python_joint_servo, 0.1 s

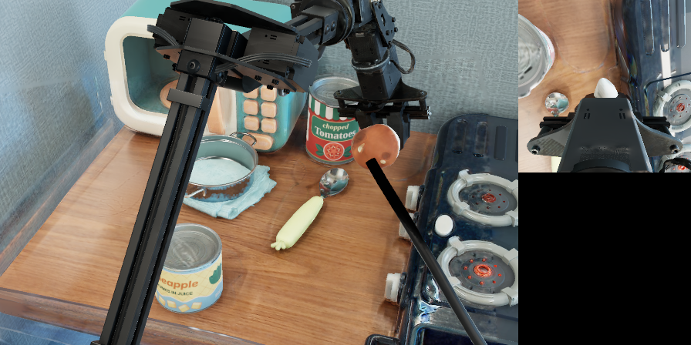R joints -6 42 -30 -14 70 3, 465 -92 78, 11 -27 -96, -13 -96 25, 20. Camera -222 -189 536, 75 27 -60, 34 -94 0
arm.servo_j([-0.106, 0.735, -0.524, -0.252, 1.225, 0.061])
arm.gripper.move(0.020)

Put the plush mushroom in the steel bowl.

arm.servo_j([-0.053, 0.648, -0.405, -0.212, 1.229, 0.145])
arm.gripper.move(0.000)
